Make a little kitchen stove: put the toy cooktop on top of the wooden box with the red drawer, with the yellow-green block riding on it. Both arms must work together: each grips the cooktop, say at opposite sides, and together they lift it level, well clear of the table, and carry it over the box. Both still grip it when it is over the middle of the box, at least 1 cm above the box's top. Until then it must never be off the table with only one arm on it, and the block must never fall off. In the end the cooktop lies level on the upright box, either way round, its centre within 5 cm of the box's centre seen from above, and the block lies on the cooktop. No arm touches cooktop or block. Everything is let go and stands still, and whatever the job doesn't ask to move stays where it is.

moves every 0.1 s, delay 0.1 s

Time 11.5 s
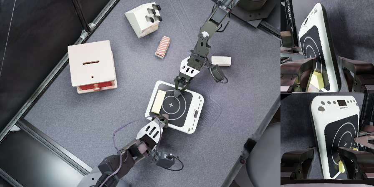C577 R537773316467568435534573559042 L525772295557559557540419544040

R498475499499501504500 L496477508503503500500
R497476500499501503500 L495476509503504500500
R496471499499502503500 L493474510503504500500
R495469500500503503500 L492471510503505501500
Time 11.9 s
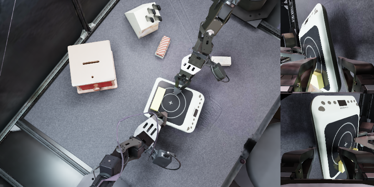C577 R536767317465568436536573558042 L524766296560559554541419543040

R488459504500504503500 L484462513503506501500
R480451507500505504500 L477454517503507501500
R469451513499505504500 L464453525503505501500
R460454518499505505500 L457457528502504500500
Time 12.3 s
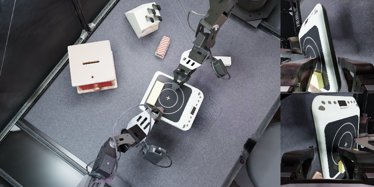C577 R531755319461569439540572557041 L518755300564560549546420538040

R458464520499504504500 L456468528
R459474519499503503500 L460476526502501499500
R463480517498502502500 L464484524
R462486516 L465489522
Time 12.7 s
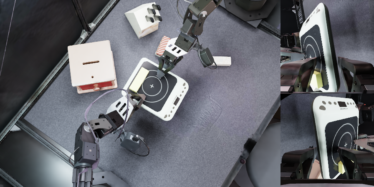C577 R518747327458569441540573556041 L503747308565559547547419536039

R461489517 L464491523
R461491517498500501500 L466493522501497499500
R462494517498499501500 L466495522501496498500
R460494518498498502500 L466498522500495498500
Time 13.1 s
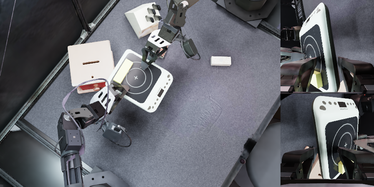C577 R506746333459569440539573557041 L491746314565559548546420537039

R462495517498498501500 L468499521501496498500
R461496516497497501500 L468499521501495499500
R461498517497496501500 L468501521501494499500
R463497515497496501500 L469501520501494499500
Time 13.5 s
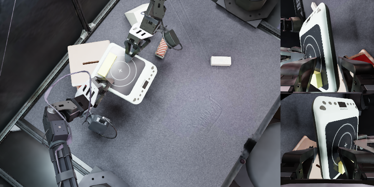C577 R493748340462569438536573559041 L479747321562560551544420540039

R463499515498496501500 L470502520502493499500
R463499515498495501500 L471503520502493499500
R464499514498495501500 L472504520502493499500
R464501515497494501500 L472504520502492499500
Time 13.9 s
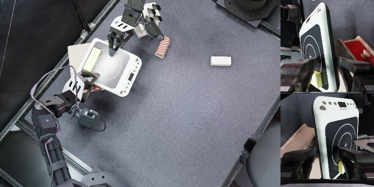C577 R481751347467569436532572561041 L468751326558560556541420543039

R464502514497494502500 L473506520502492499500
R466502514497494502500 L475506520502492499500
R471505511498496501500 L478509518502494499500
R477506508498497501500 L483510516502496498500
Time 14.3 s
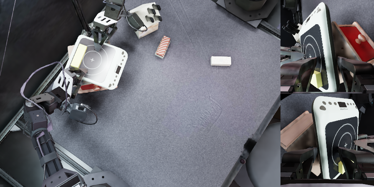C577 R470756353472569433527573563041 L459755331552560561537420547039

R481505506498499502500 L487510513502498498500
R488504502498499502500 L494509510
R494504499498500502500 L499507507
R497501497498500503500 L502506506
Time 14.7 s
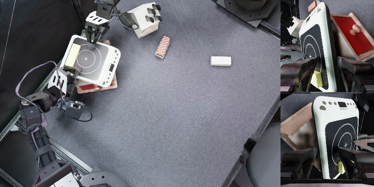C577 R465761355473569432527573563041 L454761333552560561536420547039

R498499496498500502500 L503504504
R501500495 L504504502
R502501495 L506505501
R502500496 L505505501
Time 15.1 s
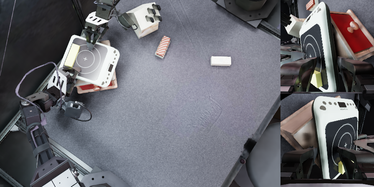C577 R465763356473568432526573563040 L454763334551559563536419547039

R502502496 L505507500
R503502496 L506507498
R503501496 L506506498
R503500496 L507505498
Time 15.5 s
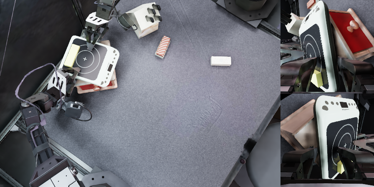C577 R464764356472567431526574562040 L453764334551557564534418546039

R504500495 L507504498
R504500495 L507503498
R503500496 L507504498
R503500496 L507504498
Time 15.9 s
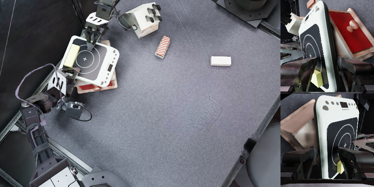C577 R464764356472567431525574562040 L453764334551557564534418546039

R503499497 L506503499
R503499497 L506503499
R503500497 L506503499
R503500497 L506503499
R503499496 L506502499
R503500497 L506503499
R503500497 L506503499
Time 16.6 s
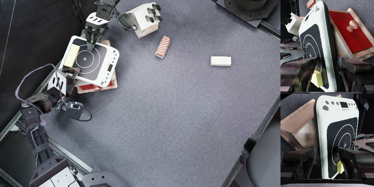C577 R464764356471567431525575562040 L453764334551557564534418546039

R502499496 L506503499
R502499497 L507503499
R502499497 L506502499
R502499497500500500514 L506503499499501500514
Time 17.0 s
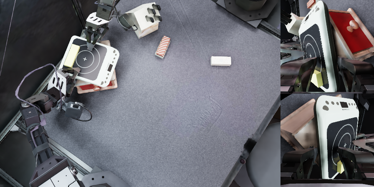C577 R464764356471567431525575562040 L453764334551557564534418546039

R502500497500500500508 L506502499499501500508
R502500498 L506503499
R500503501 L506506497
R500502501 L505505498
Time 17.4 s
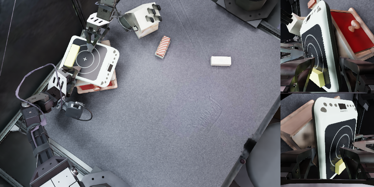C577 R465763355471567431525575562047 L453763335551557565535418545046

L506505498
L505505498
R501502503 L505504495
R501499505 L503503494
R505497514 L496500487
R507494522 L490498479
R508485534 L483489472
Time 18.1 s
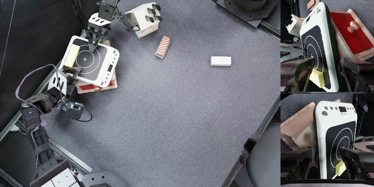C577 R468763355473567431524575562047 L454763332553557563536418545046

R506479545 L476481469
R501463546500504501500 L478466475
R496448542500505503500 L484455481
R493457531500504504500 L491464491
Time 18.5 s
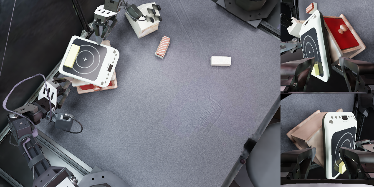C577 R474758363477568430526573563047 L447756323553559561535419547046

R490470523500504504500 L493478497
R488481520500504504500 L494489500
R488484519500504504500 L494490501
R488486519500504504500 L494491501
